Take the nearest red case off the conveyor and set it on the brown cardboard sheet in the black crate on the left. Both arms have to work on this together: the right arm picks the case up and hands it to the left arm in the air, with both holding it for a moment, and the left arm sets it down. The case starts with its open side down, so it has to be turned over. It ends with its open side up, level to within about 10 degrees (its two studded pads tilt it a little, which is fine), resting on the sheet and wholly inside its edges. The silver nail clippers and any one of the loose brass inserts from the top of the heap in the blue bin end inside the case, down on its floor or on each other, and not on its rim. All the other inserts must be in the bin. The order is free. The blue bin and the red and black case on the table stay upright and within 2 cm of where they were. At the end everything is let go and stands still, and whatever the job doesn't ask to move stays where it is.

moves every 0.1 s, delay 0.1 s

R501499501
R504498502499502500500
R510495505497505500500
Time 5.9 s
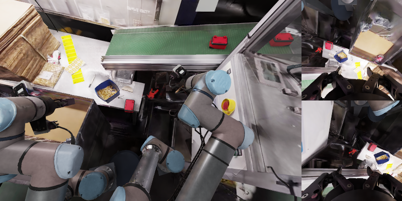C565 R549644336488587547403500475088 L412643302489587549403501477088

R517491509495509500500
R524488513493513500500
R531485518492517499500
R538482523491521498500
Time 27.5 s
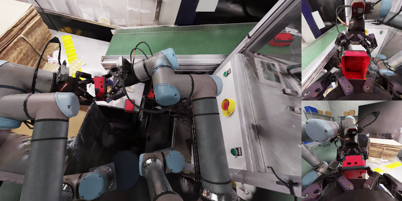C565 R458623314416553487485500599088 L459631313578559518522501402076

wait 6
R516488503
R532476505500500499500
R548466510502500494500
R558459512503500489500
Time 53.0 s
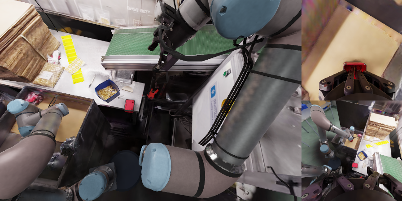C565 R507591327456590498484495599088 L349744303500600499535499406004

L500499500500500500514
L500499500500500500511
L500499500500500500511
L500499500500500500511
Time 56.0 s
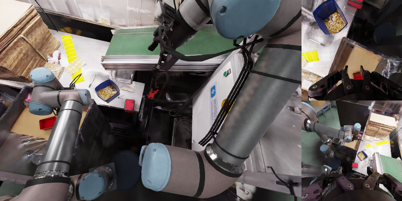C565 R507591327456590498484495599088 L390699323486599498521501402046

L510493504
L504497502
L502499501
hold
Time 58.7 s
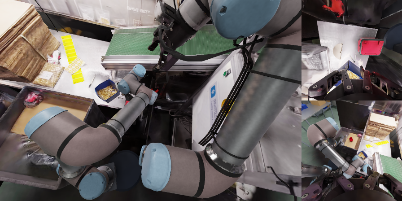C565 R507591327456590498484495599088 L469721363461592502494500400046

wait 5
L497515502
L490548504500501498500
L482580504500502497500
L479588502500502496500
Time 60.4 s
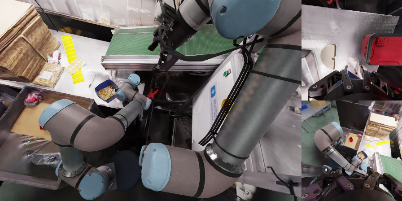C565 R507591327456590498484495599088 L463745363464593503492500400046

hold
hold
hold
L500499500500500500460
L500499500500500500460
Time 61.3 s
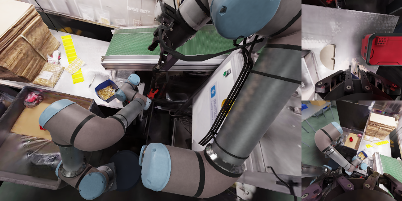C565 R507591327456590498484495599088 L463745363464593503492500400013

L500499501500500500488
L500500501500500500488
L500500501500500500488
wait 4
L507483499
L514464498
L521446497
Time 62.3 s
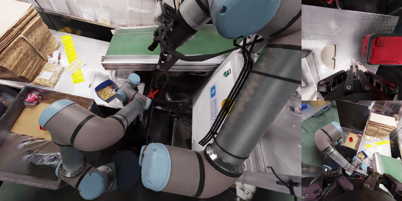C565 R507591327456590498484495599088 L464744363464593502492499400013

L526432498
L513429492500499499490
L499429488501498499490
L476432480501496499490
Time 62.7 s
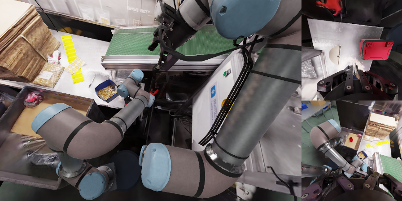C565 R507591327456590498484495599088 L468730363464593502492499400013

L458435474501495499490
L443438470500494499490
L452454475500495500490
L448456474500495500490
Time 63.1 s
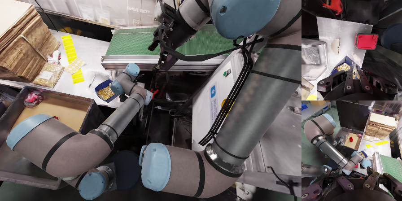C565 R507591327456590498484495599088 L458713357465594501497500400013

L445455473500495499490
L438451470500494499490
L450460475500495499490
L465472482500497500490
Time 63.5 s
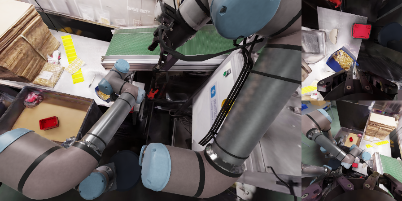C565 R507591327456590498484495599088 L447703351465594500500500400013

L480484489
L490492494
L495496497
L498498498
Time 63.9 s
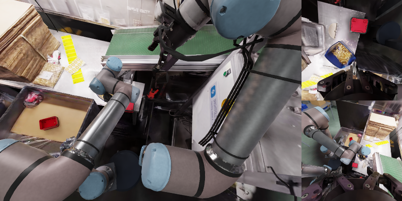C565 R507591327456590498484495599088 L441698348465594499502500400013

L499499498
hold
hold
hold
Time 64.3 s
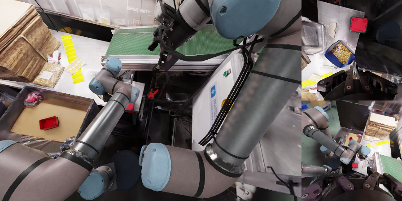C565 R507591327456590498484495599088 L440698348465594499502500400013

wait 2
L494503501500499499490
L473509501500497499490
L441519500500495498490
L404531494500492498490
L368542484499489497490
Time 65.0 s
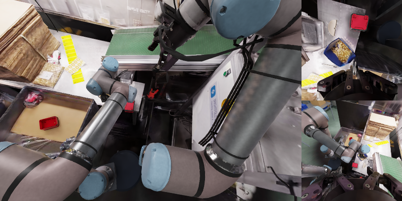C565 R507591327456590498484495599088 L434700347466594499504500400013

L389536484500490498490
L369542469500488498490
L403531473500491499490
L382538456500489499490
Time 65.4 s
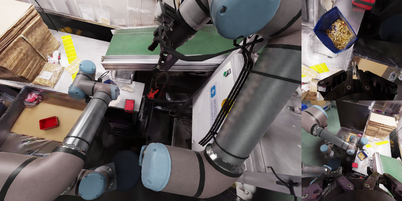C565 R507591327456590498484495599088 L405709343468595496513500401013

L410529464500492499490
L389536444500490499490
L377540426500489499490
L399533435500491499490
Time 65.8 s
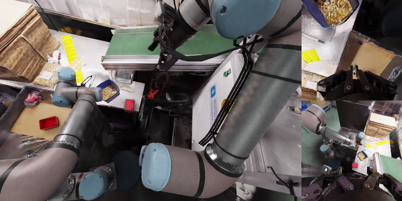C565 R507591327456590498484495599088 L380716333469595493521500402013

L396535422500490499490
L404533416500490499490
L427526433500492499490
L436524434500492500490
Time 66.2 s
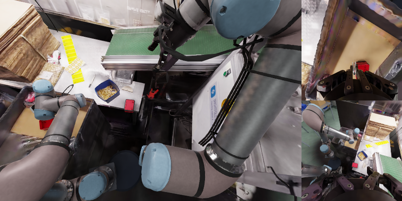C565 R507591327456590498484495599088 L355725315470595491529500404013

L453518448500494500490
L468513463500496500490
L480508476
L489505487
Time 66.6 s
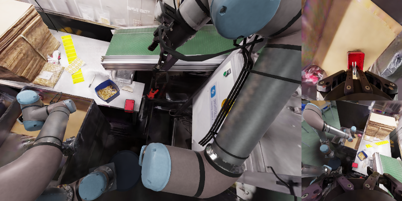C565 R507591327456590498484495599088 L342729302471595489534500406013

L495503494
L497502497
L499501499
hold
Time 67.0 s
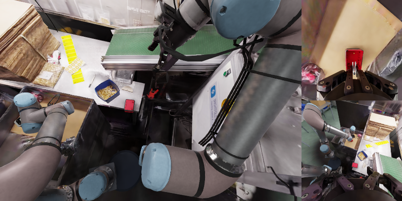C565 R507591327456590498484495599088 L340730300471595489535500406013

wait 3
L500504501501500500490
L500514502503500501490
L499526503507500502490
L499536502509500503490
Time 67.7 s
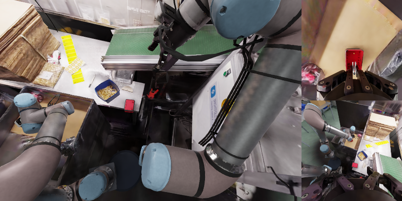C565 R507591327456590498484495599088 L340731300471595490535501406013

L499540501510500504490
L500534499509500504490
L500524499507500503490
L500514498504500502490
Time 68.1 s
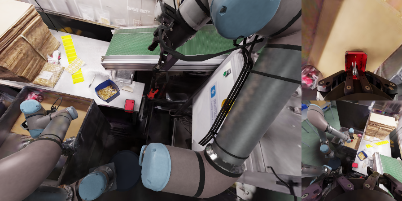C565 R507591327456590498484495599088 L340740300468595497535509407013

L500508499
L500504499
L500502499
hold
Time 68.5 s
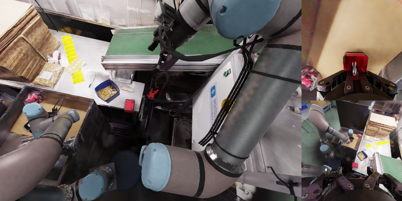C565 R507591327456590498484495599088 L340743300467594500535512407013

hold
hold
hold
L500500500500500500523
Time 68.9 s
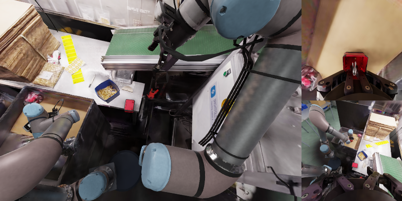C565 R507591327456590498484495599088 L340743300467594500535512407013

L500499500500500500523
L500499500500500500523
L500499500500500500523
L500500500500500500518
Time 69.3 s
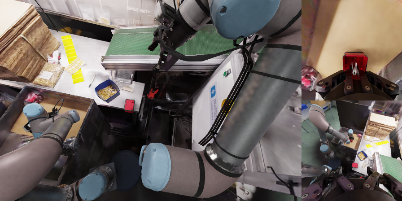C565 R507591327456590498484495599088 L340743300467594500535512407033

hold
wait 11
L501483498
L501466496
L502449494
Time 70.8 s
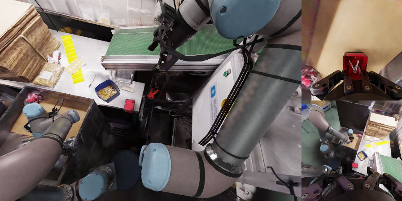C565 R507591327456590498484495599088 L340742300467594500535512407036

L502437493
L503429492500500500540
L503424491500500500540
L503440493500500500540
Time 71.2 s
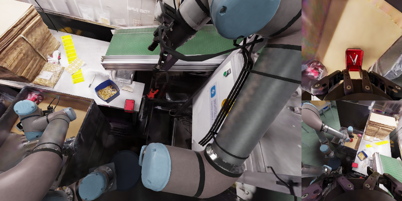C565 R507591327456590498484495599088 L341728298467594500535512407036

L502458495500500500540
L501476497500500500540
L501488498500500500528
L500494499500500500514
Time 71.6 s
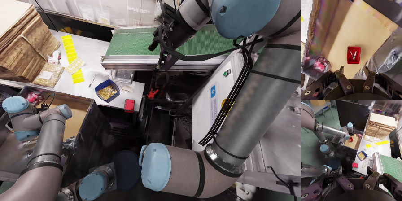C565 R507591327456590498484495599088 L341716297467594500535512407075

L500497500500500500513
L500500500500500500506
hold
L500502501
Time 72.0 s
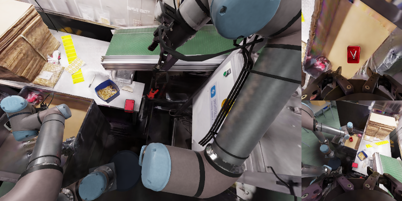C565 R507591327456590498484495599088 L341715297467594500535512407088

L500502501
L500502501
L500502500
hold
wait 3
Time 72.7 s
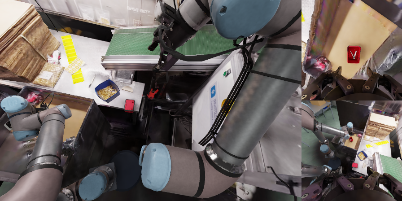C565 R507591327456590498484495599088 L341715297467594500535512407088

hold
hold
hold
hold
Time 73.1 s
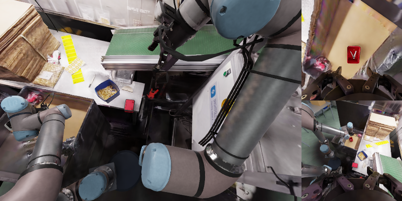C565 R507591327456590498484495599088 L341715297467594500535512407088

hold
hold
hold
hold
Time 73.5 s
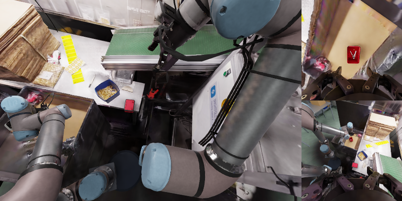C565 R507591327456590498484495599088 L341715297467594500535512407088

hold
hold
hold
hold
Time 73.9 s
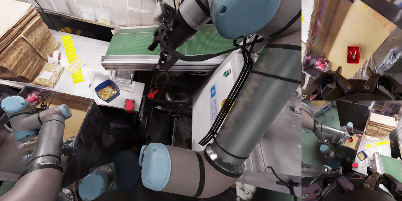C565 R507591327456590498484495599088 L341715297467594500535512407088

done
